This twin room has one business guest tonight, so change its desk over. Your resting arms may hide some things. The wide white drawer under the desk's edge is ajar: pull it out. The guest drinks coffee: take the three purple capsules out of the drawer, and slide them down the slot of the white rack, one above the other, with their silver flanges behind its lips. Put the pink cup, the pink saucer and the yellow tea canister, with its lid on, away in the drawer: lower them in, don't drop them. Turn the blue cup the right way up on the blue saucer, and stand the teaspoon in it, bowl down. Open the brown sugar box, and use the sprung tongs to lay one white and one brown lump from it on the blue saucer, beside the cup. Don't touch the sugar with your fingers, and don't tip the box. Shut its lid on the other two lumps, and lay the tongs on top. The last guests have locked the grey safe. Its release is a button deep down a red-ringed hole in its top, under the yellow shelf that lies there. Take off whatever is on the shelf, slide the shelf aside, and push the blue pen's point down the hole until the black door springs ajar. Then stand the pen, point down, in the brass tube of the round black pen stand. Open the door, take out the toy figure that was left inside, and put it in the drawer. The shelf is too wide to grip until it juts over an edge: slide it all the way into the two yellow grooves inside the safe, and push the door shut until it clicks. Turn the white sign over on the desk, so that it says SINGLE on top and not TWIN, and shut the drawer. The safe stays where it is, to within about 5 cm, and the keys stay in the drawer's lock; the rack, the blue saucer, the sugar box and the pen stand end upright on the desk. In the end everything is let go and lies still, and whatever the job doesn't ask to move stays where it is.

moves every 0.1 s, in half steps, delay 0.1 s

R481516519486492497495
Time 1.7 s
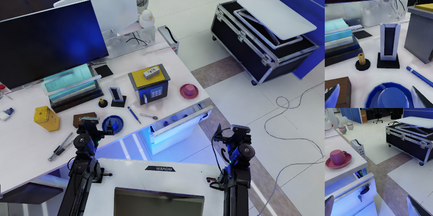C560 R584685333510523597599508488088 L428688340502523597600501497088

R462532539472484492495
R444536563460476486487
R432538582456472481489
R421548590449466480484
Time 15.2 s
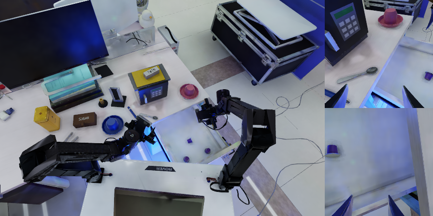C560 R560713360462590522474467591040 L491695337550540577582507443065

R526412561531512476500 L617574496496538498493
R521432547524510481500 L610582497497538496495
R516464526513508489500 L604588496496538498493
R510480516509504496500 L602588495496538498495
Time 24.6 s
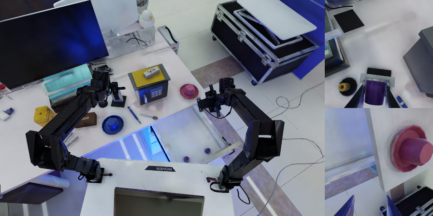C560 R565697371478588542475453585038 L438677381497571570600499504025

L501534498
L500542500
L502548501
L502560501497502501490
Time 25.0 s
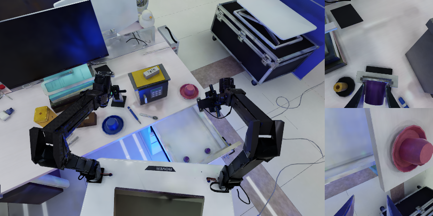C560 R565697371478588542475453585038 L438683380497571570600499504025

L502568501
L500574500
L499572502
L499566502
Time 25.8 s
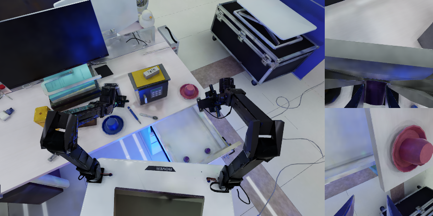C560 R565697371478588542475453585038 L438705381498572569600500504025

hold
hold
hold
hold
hold
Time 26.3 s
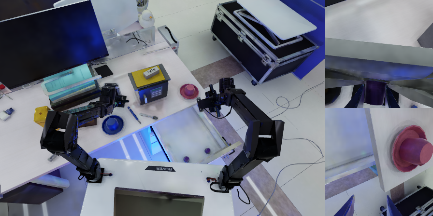C560 R565697371478588542475453585038 L438705381498572569600500504025

L500502500500500500515
L500504500498500499515
L500494475498500499511
L499484450
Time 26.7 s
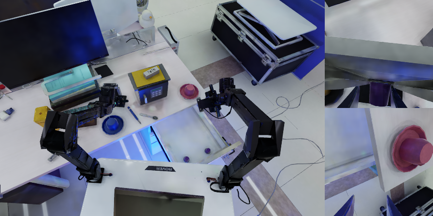C560 R565697371478588542475453585038 L437705380497572570600500505038

L495462432492496498500
L491450427484492496500
L486468432461482488509
L482490439440472482509
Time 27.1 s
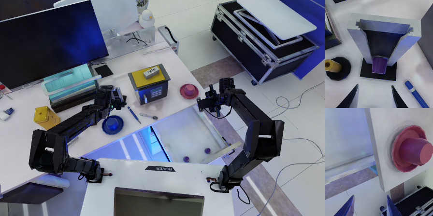C560 R565697371478588542475453585038 L437696370498575566600497506041

L484506435427468475512
L484512431425468474508
L489512431425468474512
L491508432425468474508
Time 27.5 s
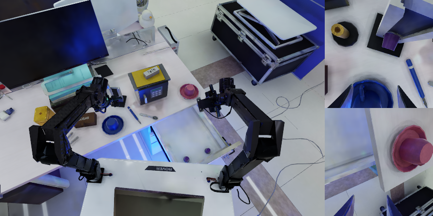C560 R565697371478588542475453585038 L434695362502595532596489527056

L491512435425468474511
L493514435425468474508
L496518444430470474510
L500520453433472476507
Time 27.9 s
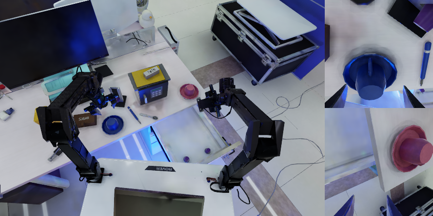C560 R565697371478588542475453585038 L432697354515598491586491550070

L502514462448478482506
L503508468459484488500
L505498478477492492500
L503496481486496497500
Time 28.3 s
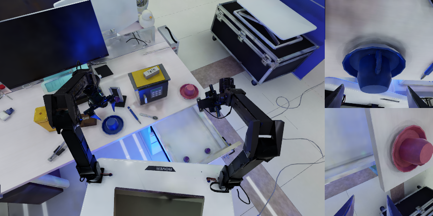C560 R565697371478588542475453585038 L432701350528591468579498562077

L501492485491498500500
L501494485491498500500
L501494485491498500500
L501494485491498500500
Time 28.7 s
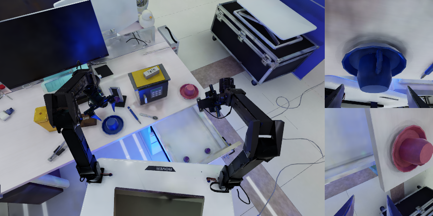C560 R565697371478588542475453585038 L432701349529590467578498562077

L501496489494500499500
L501498494
hold
hold
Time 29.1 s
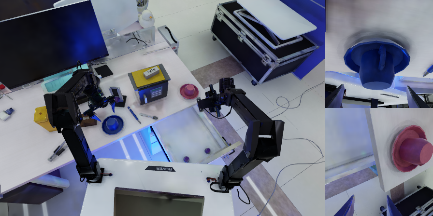C560 R565697371478588542475453585038 L432700348529589464578500563077

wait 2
L508520493
L515542485
L517554484
L519552490
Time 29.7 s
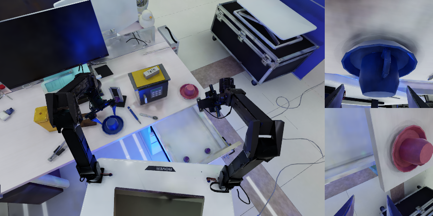C560 R565697371478588542475453585038 L433705345529588462578501563077

L514538494
L511528497
L504514500504498502468
L502506501502498501468
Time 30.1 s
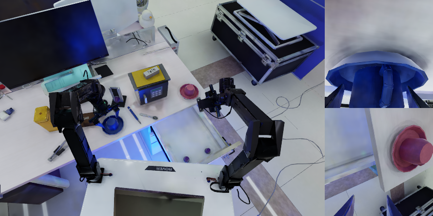C560 R565697371478588542475453585038 L436712343529588463578501563071

L501502503502498501481
L501500503502500501485
L501500503502500501485
L501500503502500501485
L499502502
hold
L499484502510500507490
L499468502516500513490
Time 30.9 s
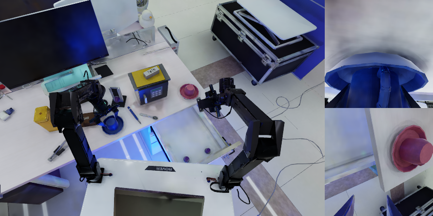C560 R565697371478588542475453585038 L436712343529589464577501563061

L498466504533500527490
L495478504548498539490
L493484510559498547490
L490484515562496550490
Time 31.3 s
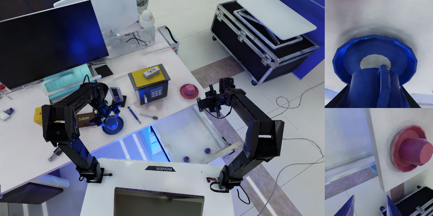C560 R565697371478588542475453585038 L436707343512598487578499562061

L490484515563496551490
L490486515564494550490
L490490515564494550490
L489492517566494551490
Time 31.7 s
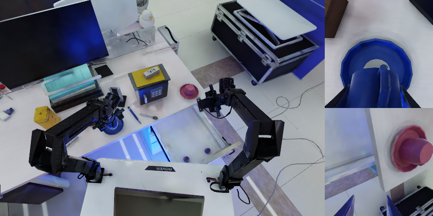C560 R565697371478588542475453585038 L436705342481595525579500561061

L491494518568494551490
L490494519569492550490
L489492517564492542490
L490490515557494537490
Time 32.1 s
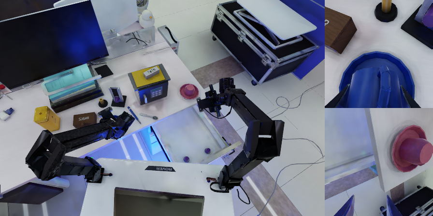C560 R565697371478588542475453585038 L436707343455568557580502561061

L493498514539494525490
L493508512525496513490
L495504509514496507490
L497498505509498505490
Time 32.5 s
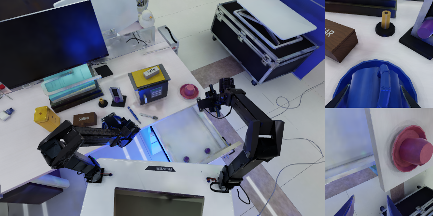C560 R565697371478588542475453585038 L435708344447549569579499562061

L497498501
L497498501
L497498501
L497498501
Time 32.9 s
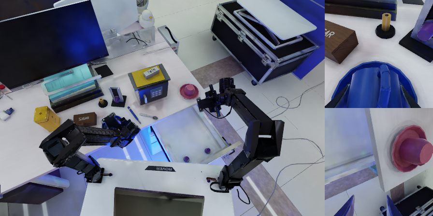C560 R565697371478588542475453585038 L435709345446547570579499562061

L497498501
L497498501
L497498501
hold
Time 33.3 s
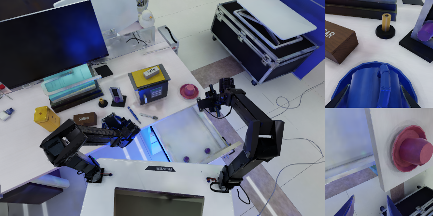C560 R565697371478588542475453585038 L435709345446547570578499562061

hold
L497498501500498500514
L498498499500500500513
L500500500489500492510
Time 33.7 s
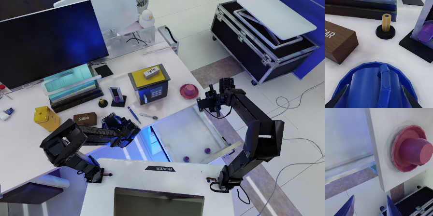C560 R565697371478588542475453585038 L435708345446547570578499562068

L500500500475500482500
L503506499456502468500
L505512496443504459500
L506516492432506449500
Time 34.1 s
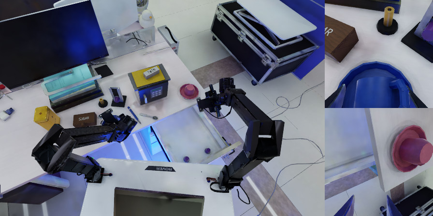C560 R565697371478588542475453585038 L434707346452564560577498564073

L511516488426508443500
L513514484423510439500
L516512482423510439500
L517508480424510438500
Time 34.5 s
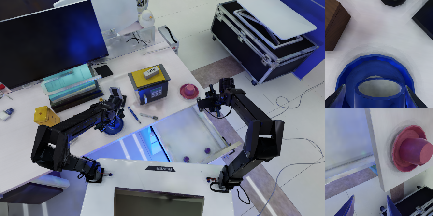C560 R565697371478588542475453585038 L434709346480595524576500565073

L518504478425508436500
L519500476435506443500
L519494476443504450500
L517490480458502460500
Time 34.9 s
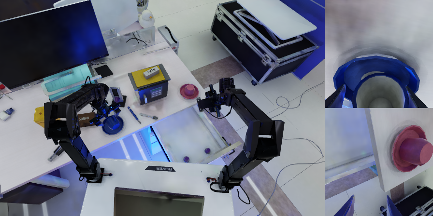C560 R565697371478588542475453585038 L434711345513597481578502563073

L517490484468502467500
L515490490482500479471
L514490491491500486471
L511490492496498491484
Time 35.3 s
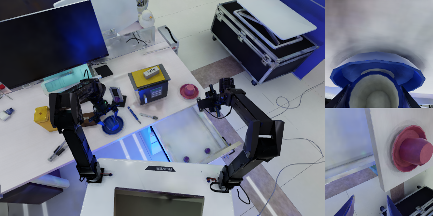C560 R565697371478588542475453585038 L435711344525590465579502561062

L512490495497498492484
L511490497497498492484
L512490495497498492490
L511494497498498495490
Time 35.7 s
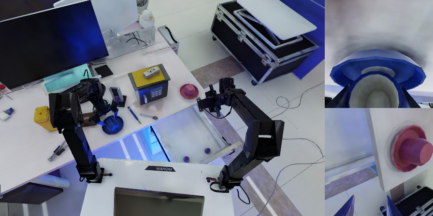C560 R565697371478588542475453585038 L435711343526589464579502561061

L505496498
hold
hold
hold
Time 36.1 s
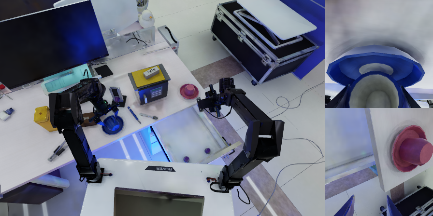C560 R565697371478588542475453585038 L436710343528589463579501562061

hold
L500482500508500506490
L499466502516500513490
L497470505535498528490
L496484507549498539490
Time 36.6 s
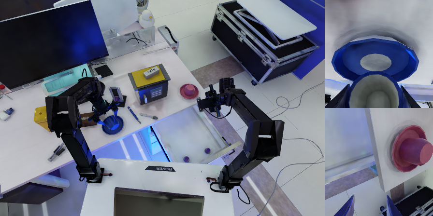C560 R565697371478588542475453585038 L436706343524593471579500562061

L494490515560498550490
L493492521563496551490
L493494521566494551490
L495494522569492550490
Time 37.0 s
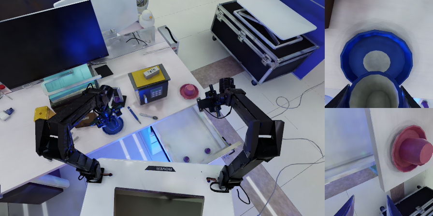C560 R565697371478588542475453585038 L437703342496600504580500560061

L497498523571492551490
L496498525571492551490
L493498526571492549490
L493498526574492548490
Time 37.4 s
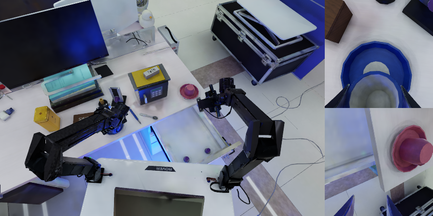C560 R565697371478588542475453585038 L437705342467585542580503559061

L492496523568492543490
L494494520561492534490
L497506514539494520490
L499518511523496508490
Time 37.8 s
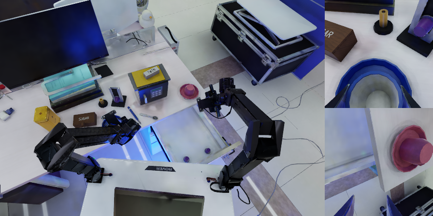C560 R565697371478588542475453585038 L437706344447552567579502561061

L502518505512498499490
L504516500
L505514498497500494490
L505516498497500494490
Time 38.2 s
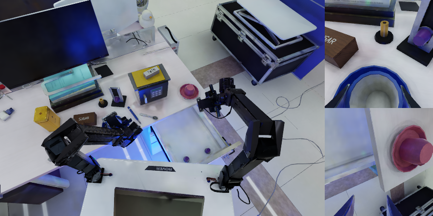C560 R565697371478588542475453585038 L436706345443543571578501562061

L505516498497500494490
L505516498497500494490
L505516498497500494490
L505516498497502494490
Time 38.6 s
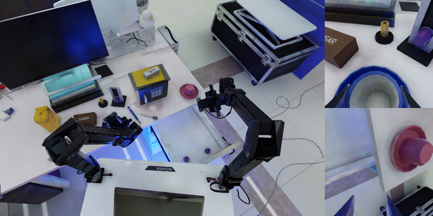C560 R565697371478588542475453585038 L436706345443542570578501563061

L505516498497502494490
L505516498495502493490
L505516498495502493490
L505516498495502493490
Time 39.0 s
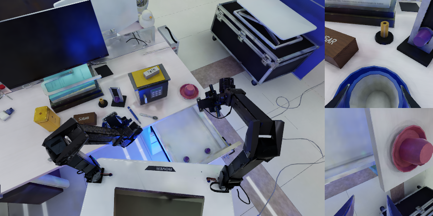C560 R565697371478588542475453585038 L436706346443542571578501563061

L505516498497502494490
L506516497497500494490
R486510518501494498500 L503510499495500493515
R475522534503490495500 L500504500495500493515
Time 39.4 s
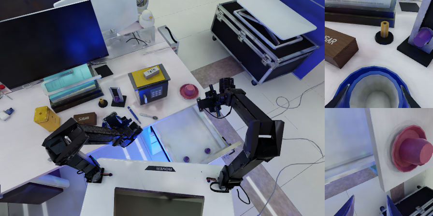C560 R564697372477588542474453585038 L436706345444543570578500562063

R461534552505484491493 L516484479497500496511
R458540562506482489493 L528462460501500503500
R464532556505484491494 L505434455474492498500
R476526542504488493500 L473412461448484495500
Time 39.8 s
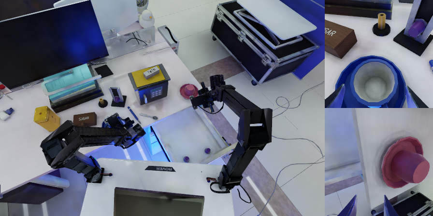C560 R557703381477588541464453581031 L440703341447551567579501562075

R489512521503494495500 L445408467429484490500
R498506508 L426420465419490487500
R501502503 L400444463433506474500
R503502504 L380468462449520460500
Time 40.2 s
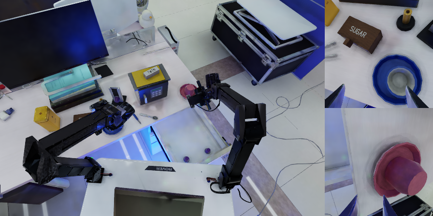C560 R555705384477588541460453578029 L429686335449579534572518567075

R501504503 L372488464471532456500
L375498475487540457500
L374502481506544471505
L370502486520546483505
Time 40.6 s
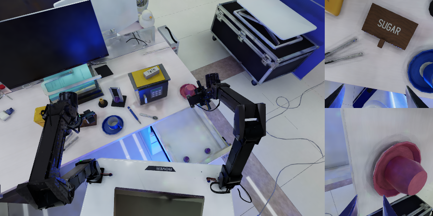C560 R555706385478588542460453578029 L404684327480596521582505557076

L362500488538548504500
L357500488551546520500
L362498491557544532500
L367498491562540537500
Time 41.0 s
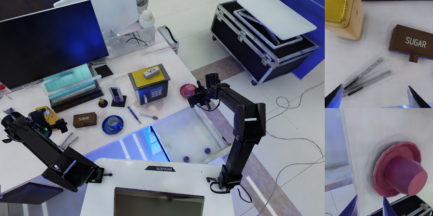C560 R555706385478588542460453578029 L378685321488588546592492539079

L395496494550532533500
L420494498539524529500
L457492504522516518500
L477490506511508513500
